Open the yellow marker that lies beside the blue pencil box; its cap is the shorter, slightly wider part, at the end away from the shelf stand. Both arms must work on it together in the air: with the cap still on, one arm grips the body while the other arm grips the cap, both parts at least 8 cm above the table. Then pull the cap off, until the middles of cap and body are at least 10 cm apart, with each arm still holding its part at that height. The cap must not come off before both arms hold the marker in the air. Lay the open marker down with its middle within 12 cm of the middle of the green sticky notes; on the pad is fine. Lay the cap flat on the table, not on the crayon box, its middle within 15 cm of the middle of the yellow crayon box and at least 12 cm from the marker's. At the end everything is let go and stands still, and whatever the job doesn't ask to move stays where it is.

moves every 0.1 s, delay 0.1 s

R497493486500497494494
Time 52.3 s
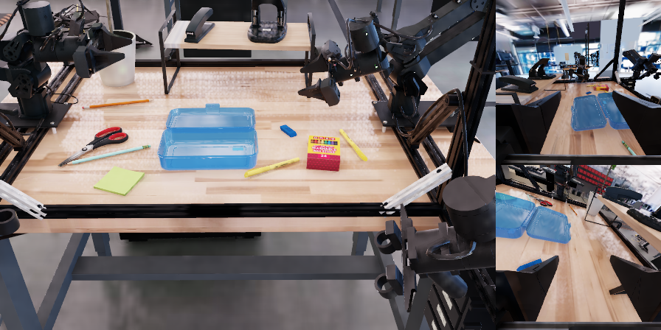C534 R534630528413541528516470594080 L432603514600499503503505400080

R493486472500495489494
R488486452499491482486
R485491439499489477488
R483499430498486475482
R484506431498486475488
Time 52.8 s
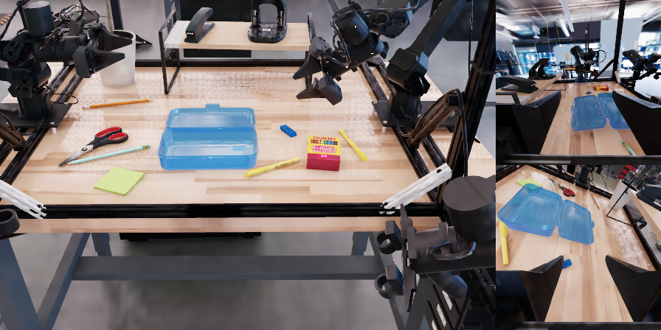C534 R529625504428567515491470595059 L432603514600499503503505400080

R484512430497485476486
R484516431497485476492
R486518441496486479495
R489518450496487483500
R492516464497491488500
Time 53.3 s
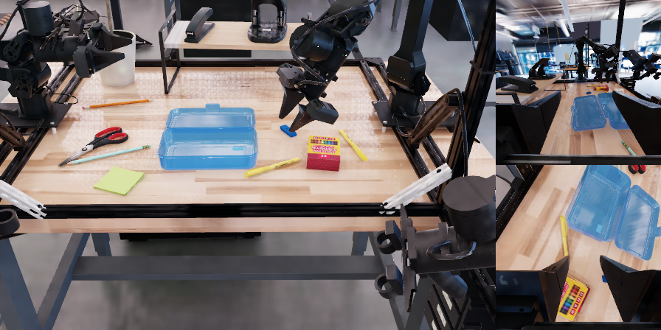C534 R522632475455589496461484591046 L432603514600499503503505400080

R495513473498493491500
R498508487499496495500
R500503496
hold
hold
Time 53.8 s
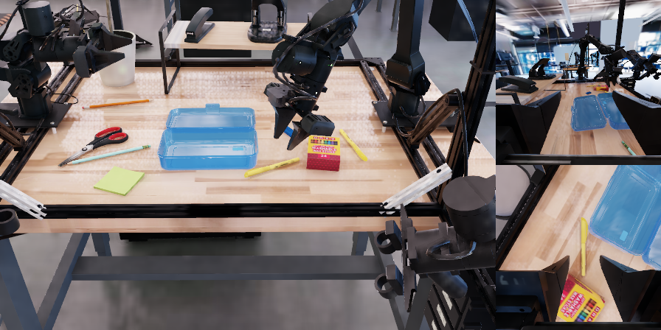C534 R521637465465593491452491587046 L432603514600499503503505400080

R493510498500500501485
R485518496499500502485
R481524494499500503482
R482526494499500503489
R485522495499500502494
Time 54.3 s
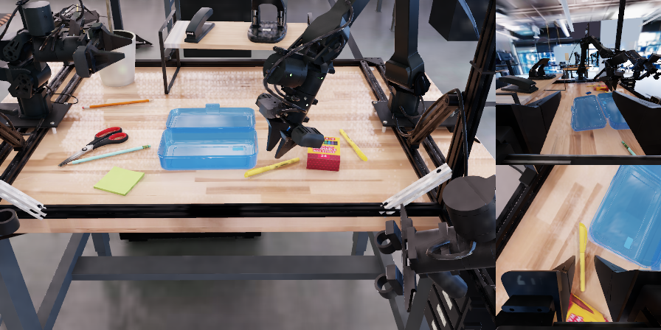C534 R514645463462592489453491587023 L432603514600499503503505400080

R489517497
R493511498
R496507498
R498504499
hold
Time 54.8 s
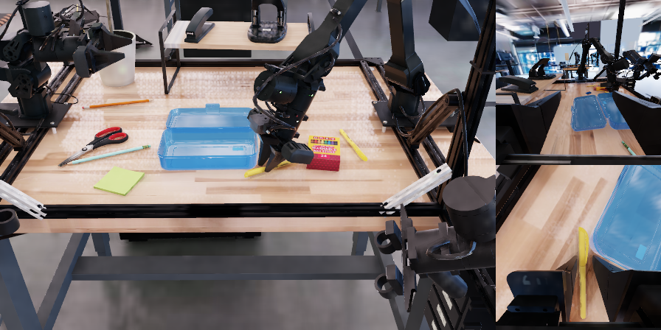C534 R511651463461592489453490588023 L432603514600499503503505400080

hold
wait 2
R501500499500500500495
R501499498500500501495
R501500499500500500479
R501500499500500500481
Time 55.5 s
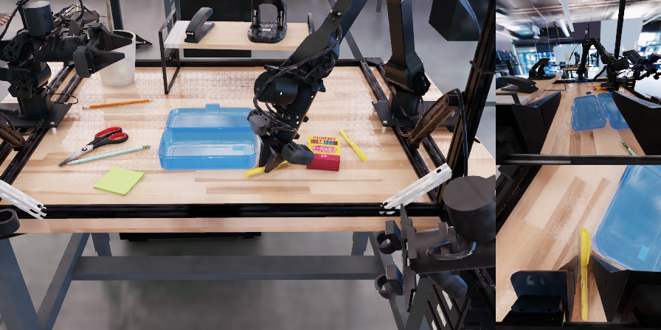C534 R511651462461591489452490587012 L432603514600499503503505400080

R500500501500500500488
R500500500500500500488
R500500501500500500488
R501496496 L508501494494500503500
R501491493 L515500488487501505500
R501483489 L524497480477500507493
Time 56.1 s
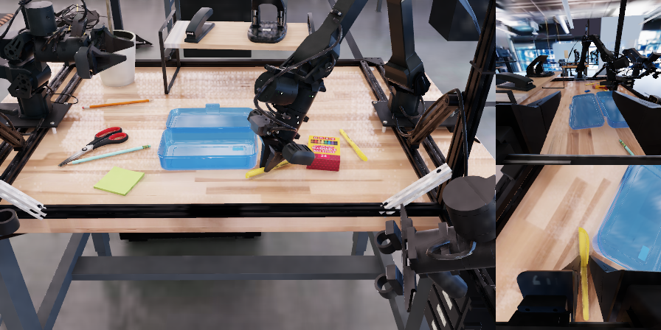C534 R511649461461592489452491587012 L435603511600503503503496400080

R501479489 L531498475472500510493
R499477490502488505490 L534498472470499511491
R498476491504476509490 L535500473470498512494
R498475494506467514490 L535501472470496512492
R498474494506465516490 L535501474470495512495
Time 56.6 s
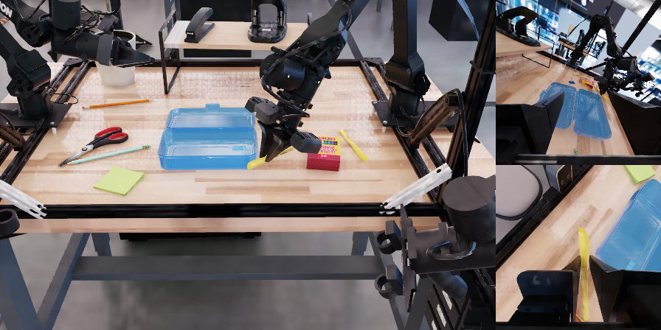C534 R510638456456588481432481571012 L451604498597525499512451414067

R496474497507465518490 L534502474471494513492
R494475498508466519490 L535503475472493513494
R492476501509467521490 L535504474472492513492
R491476503510468522490 L536505475472490513495
R490479504509472521490 L536506476473489514493
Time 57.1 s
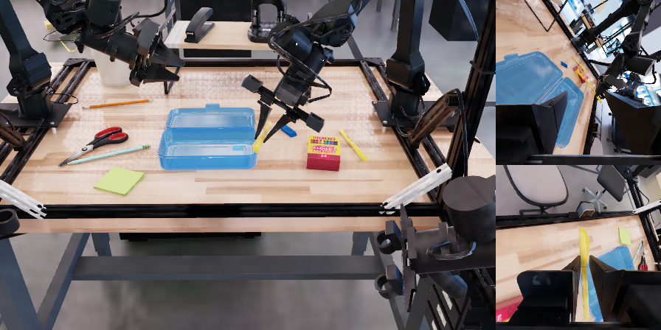C534 R506626455446575461416448518012 L469606485589546496538422450055

R490484504508477519490 L536508477473488514495
R491492505506484514490 L536510479474487514492
R492494504505488511490 L537513481475486514494
R496499502502494505490 L532514485479487512493
R498499500500498502490 L528514488483489510500
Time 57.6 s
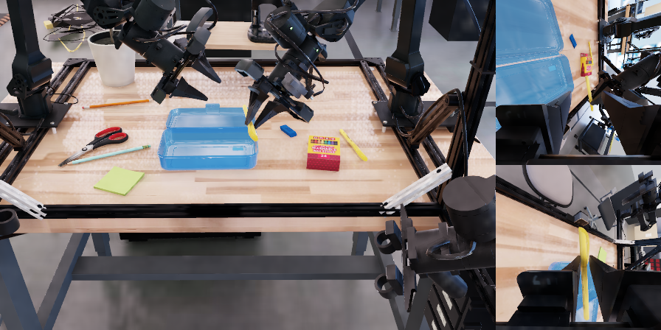C534 R502621457442566452429430490012 L486612475577563493563423497044

L520512493491494506500
L515509496497499502500
L508505499
L503502499
hold
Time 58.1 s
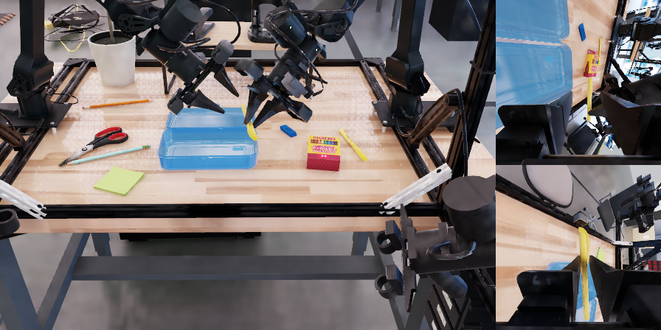C534 R502621457442566452429430491012 L493617474574567492567426506042

hold
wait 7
L506503499500499492494
L513505497500499485494
L516508497501499482491
L516508497501499482494
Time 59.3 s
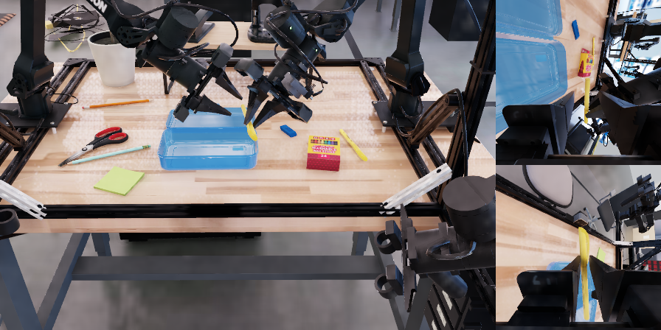C534 R502621457442566452429430491012 L497619472584554492554416507034

L514507499500499487493
L512506499500499493500
L509503499500500497500
L507504500
L504501501500500500472
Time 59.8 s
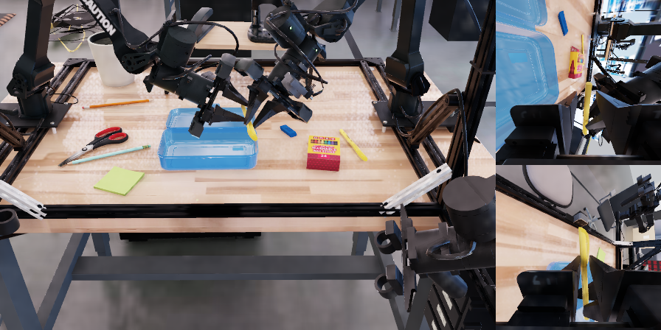C534 R502621457442566452429431491012 L502621472590543493543410507028

L501501500500500500472
L500502501501500500486
L500502501501500500493
L500501500500500500493
L500501501500500500493
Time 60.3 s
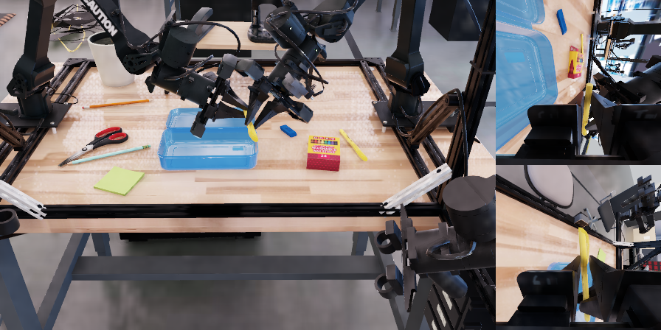C534 R502621457443566451428431491012 L503621471590542493543410506008

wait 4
R501500498 L500500503
R501500495 L499501506
R501500491 L498500510
R502499486 L498501514
R504500481 L498502520
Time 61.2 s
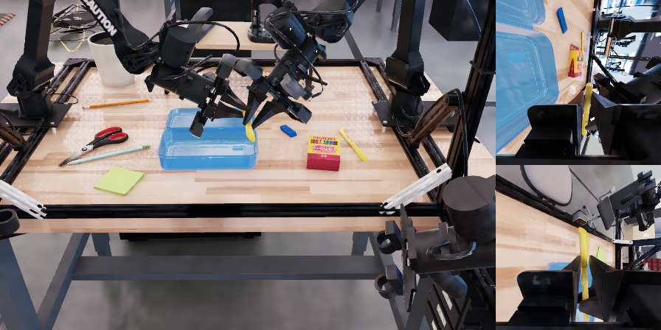C534 R502621454442566452428431491012 L502621474590542492543410507008

R504500480 L498501521
R501499485 L498501515
R503502488 L498499511
R502502493 L499498505
R501502499
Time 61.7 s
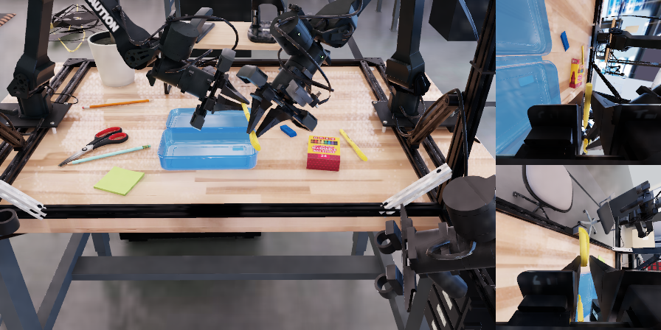C534 R503621447442565452429430491012 L501622482590543493543410507008

hold
R501502500
R502502500
R501501500
R501502500
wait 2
R505501505500500495490 L486501496501501507493
R510501510499501489490 L472501491502503515493
R514502517498503482490 L453501485503506525493
R518504520498503478490 L442505481503508531493
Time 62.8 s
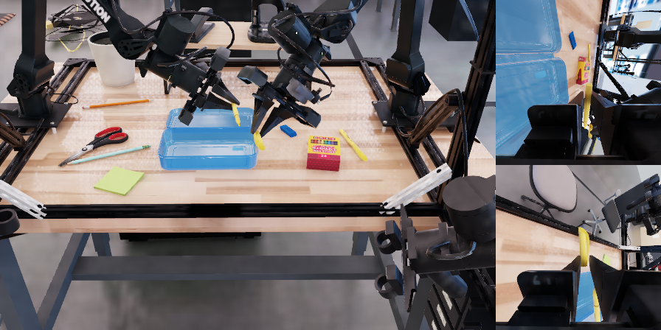C534 R507621451450573452420441493012 L491622479581559491559419502008

R520507522498504476490 L437502479503509533493
R521508520499504477490 L437504477503509533493
R519514519501505477490 L438506477503509533493
R517517518501506476490 L438509477503509533493
R514522515502506476490 L439512476502510533493
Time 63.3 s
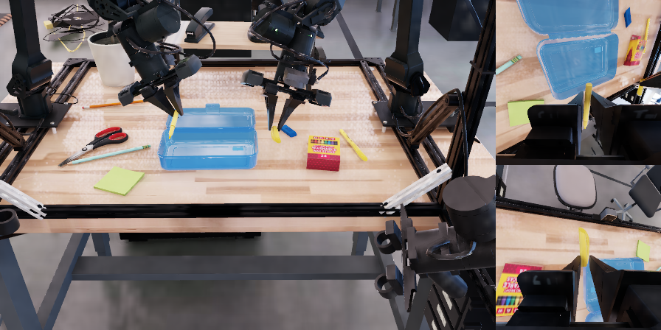C534 R517627461480587456403478501012 L460623468533593486593465487008

R512525512503506477490 L439516476501510533493
R507523507503504485490 L450521480501507526493
R504521504502503491490 L460523484500505519493
R501516501500501497490 L474522489500503509493
R501512501 L483521494500501503493
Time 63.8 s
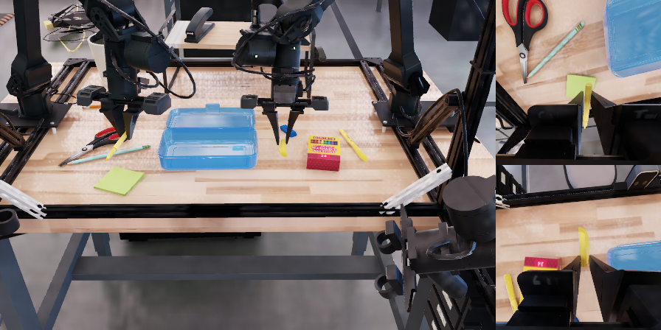C534 R520637465498592460400501507012 L438631459494599486597502476008

R500506500 L493512498
R500502499 L498504499
hold
hold
hold
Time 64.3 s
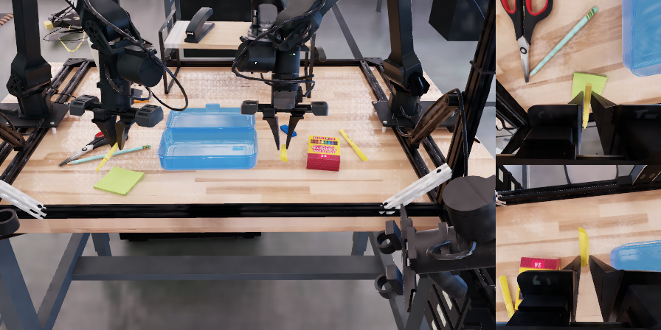C534 R520639465498591459400501508012 L435635458493599486597504476008

hold
R501508500 L503508499
R500515500 L506517498
R500520500 L504524497
R500520500 L504525497
R500518500 L502522498
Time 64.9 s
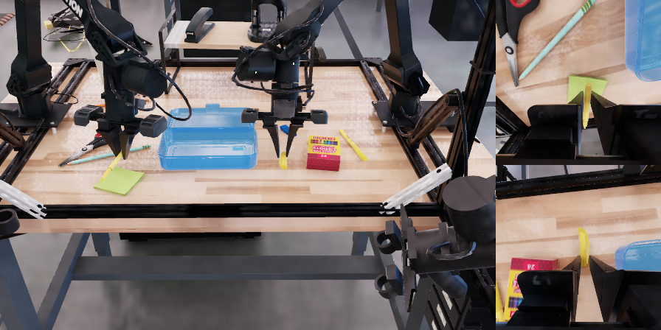C534 R520646465498591459400501507012 L437643457493599485597503476008

R500513500 L501517500
R500508500 L500511500
R500505500 L500507500
R500502500 L500504500
hold
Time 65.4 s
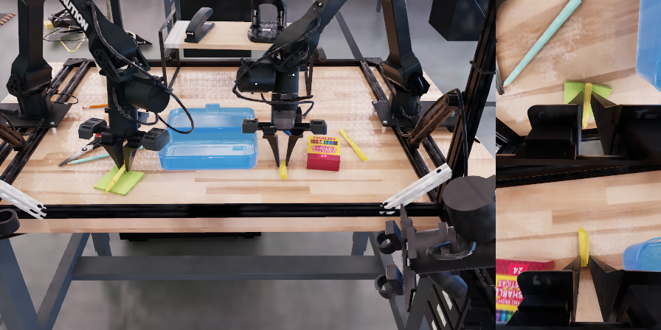C534 R520650465498591459400501507012 L437648457493599485597503476008

hold
hold
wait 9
R500500500500500500515 L500500500500500500519
R499501500500500500515 L500499500500500500519
R499500500500500500512 L499500501500500500515
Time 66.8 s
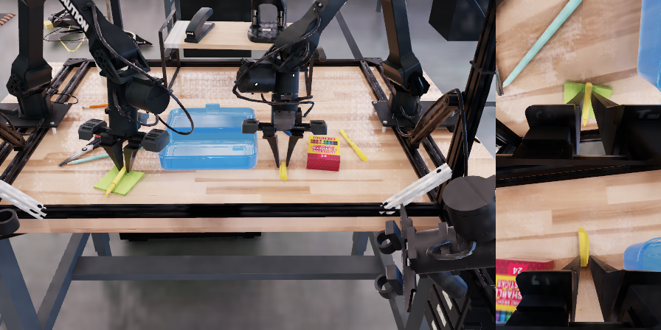C534 R521650465498591459400501507018 L437649457493599486597504476017

hold
hold
hold
hold
R500486501 L499487500
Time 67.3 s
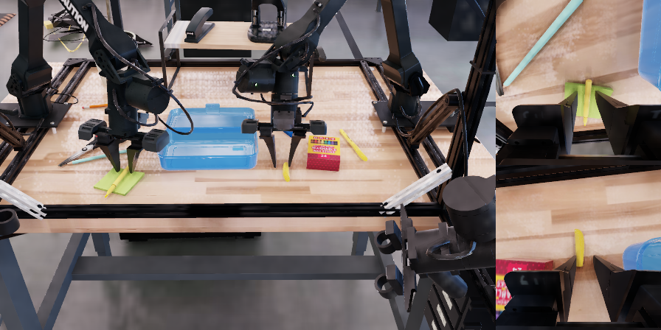C534 R520650465498591459400501507025 L437649457493599486597504476026

R501473501 L499472501
R503460503500500500509 L495459504500500500510
R505455506500500500509 L492454506500500500510
R506458508500500501516 L489460508500500500516
R508466510500500500512 L487467510500500500511
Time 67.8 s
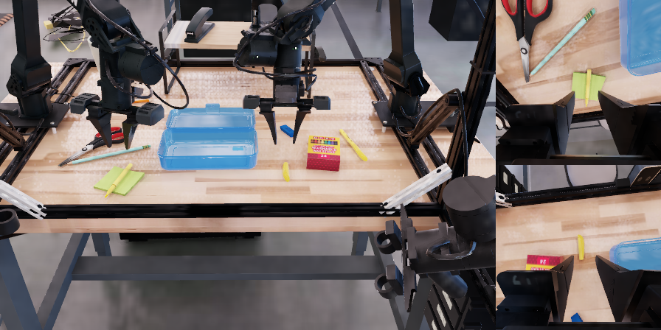C534 R522632467498591459400501508038 L434630459493599486597503476039

R506482507500500500507 L491483506500500500506
R501494503 L498494502
hold
hold
hold
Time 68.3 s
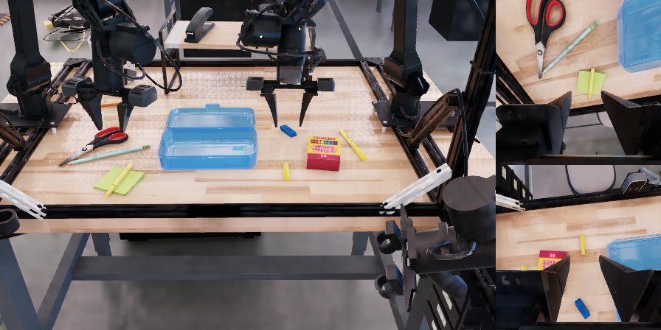C534 R523628469498591459400501508044 L432626460493599486597503476045

hold
hold
hold
hold
hold
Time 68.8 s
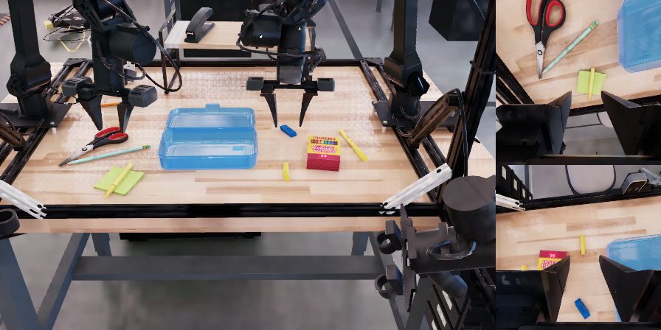C534 R523628469498591459400501508044 L432626460493599486597503476045

hold
hold
hold
hold
hold
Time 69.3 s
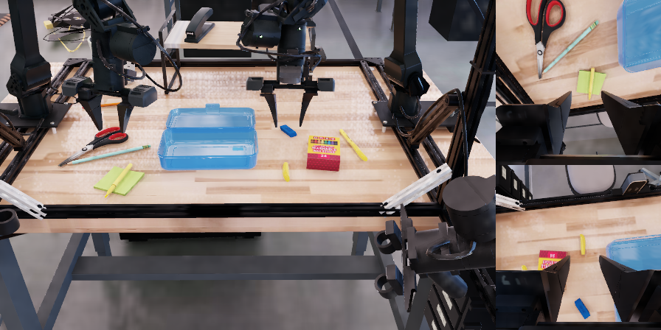C534 R523628469498591459400501508044 L432626460493599486597503476045

done
